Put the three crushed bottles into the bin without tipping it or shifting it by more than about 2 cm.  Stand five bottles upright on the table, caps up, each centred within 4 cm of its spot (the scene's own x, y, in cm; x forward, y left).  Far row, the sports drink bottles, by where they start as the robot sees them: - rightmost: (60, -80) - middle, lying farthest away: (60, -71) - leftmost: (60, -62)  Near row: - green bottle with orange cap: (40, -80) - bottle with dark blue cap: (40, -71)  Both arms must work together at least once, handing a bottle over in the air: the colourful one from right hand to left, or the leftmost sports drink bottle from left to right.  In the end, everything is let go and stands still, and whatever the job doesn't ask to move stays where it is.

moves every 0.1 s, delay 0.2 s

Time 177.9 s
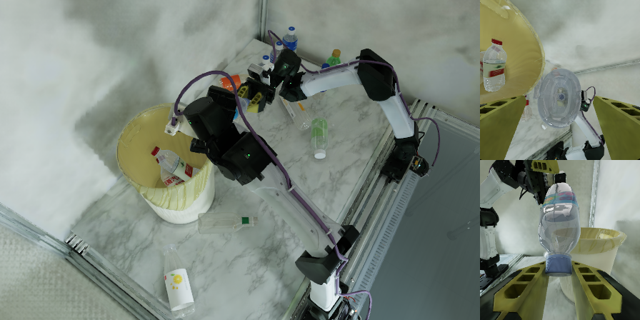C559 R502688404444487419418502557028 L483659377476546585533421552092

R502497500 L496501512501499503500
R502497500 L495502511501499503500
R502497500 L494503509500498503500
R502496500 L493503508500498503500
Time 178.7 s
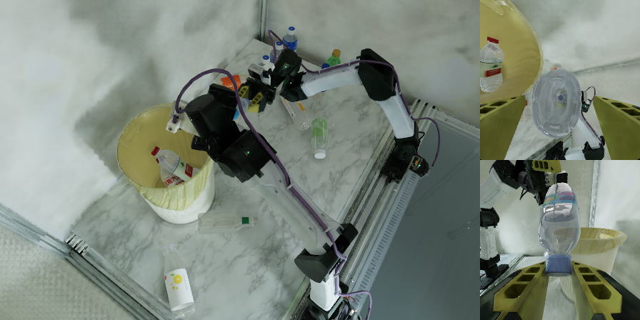C559 R503688404444487419418502557028 L483659379477546586533421551092

R500498500 L495502507
R500498500 L496501504
R500498500 L497499502
R500498500 L498500502
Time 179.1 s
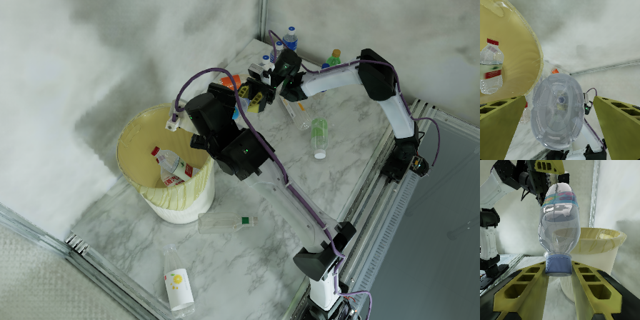C559 R503688404444487419418502557028 L482660380476546586534421552092

R500498500 L498500502
R500498500 L498500502
L498500502
L498500502
L498500502
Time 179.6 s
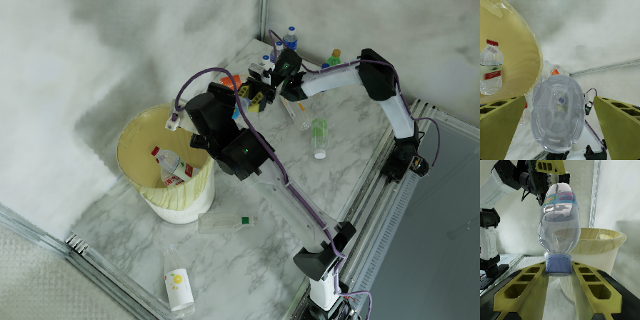C559 R503687404444486419418501557028 L482660380476545586534421551092

L499500502
L498500502
L499500502
hold
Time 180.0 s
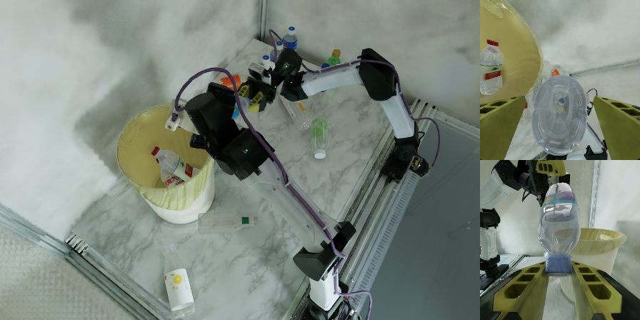C559 R503687404444487419418502557028 L482660380475545586534421552092

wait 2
L499500501501500500494
L499500501500500500494
L499501501500500500488
L499502500500500500488
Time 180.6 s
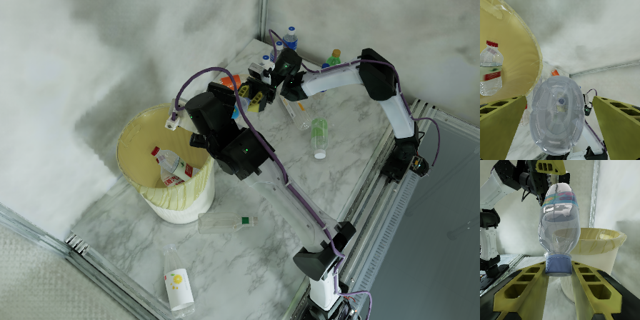C559 R503687404443487419418502557028 L482660381475545586535421551087

L500501500500500500488
L500501500500500500488
L500501499500500500488
L500501499500500500488
